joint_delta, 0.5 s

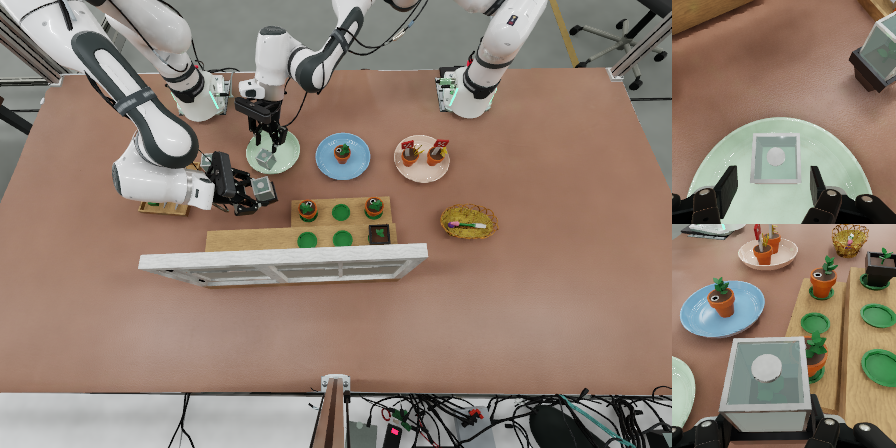R joints -26 20 47 -128 48 132 -123, 456 -204 163, -21 70 -68, 96 29 -1, 61. L joints 55 -76 -114 -83 -57 138 -28, 234 -234 83, 44 -24 -87, -49 -87 0, 64. Camera 823 26 935, -33 -2 -94, 0 100 -2

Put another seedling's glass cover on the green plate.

R497461522469561543518485
